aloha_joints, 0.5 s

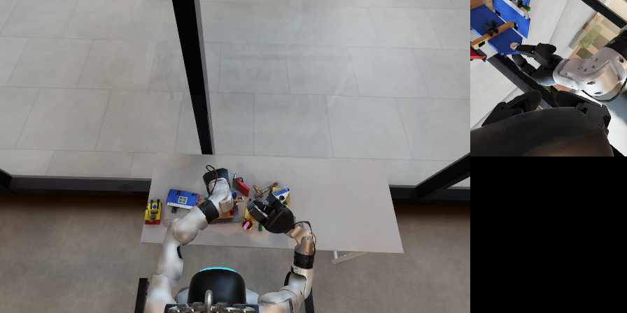R joints -21 -31 -15 -5 -67 -55 -40, 288 -94 292, 63 73 -28, -31 57 76, 19, tips -20 75 128, -20 99 122, -51 43 53. L joints -99 9 -88 46 -43 65 -10, 366 -13 170, -25 -30 -92, 96 2 -27, 10, tips 19 74 123, 13 85 122, 47 33 51. Camera 31 -30 1110, 45 -1 -89, 0 -100 2
[-1.721, 0.148, -1.544, 0.806, -0.746, 1.142, -0.167, 0.11, 0.019, 0.074, 0.123, 0.013, 0.085, 0.122, 0.047, 0.033, 0.051, -0.359, -0.536, -0.266, -0.083, -1.170, -0.964, -0.695, 0.19, -0.020, 0.075, 0.128, -0.020, 0.099, 0.122, -0.051, 0.043, 0.053]

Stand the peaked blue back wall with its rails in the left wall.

[-1.730, 0.151, -1.557, 0.811, -0.721, 1.142, -0.152, 0.00, 0.019, 0.074, 0.123, 0.013, 0.086, 0.122, 0.047, 0.033, 0.051, -0.359, -0.536, -0.266, -0.083, -1.169, -0.964, -0.695, 0.25, -0.020, 0.076, 0.127, -0.020, 0.098, 0.122, -0.051, 0.043, 0.053]
